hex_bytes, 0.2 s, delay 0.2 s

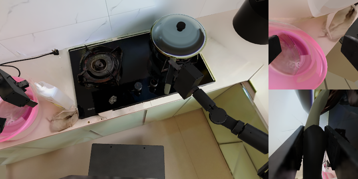R 161 651 388, -51 15 85, -5 98 -20, 24. L -482 647 226, 1 100 -3, 72 -3 -69, 86. Camera 832, -2 93 37, 100 2 0

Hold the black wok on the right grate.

7BA80484681187980BFFF800800800800800800000
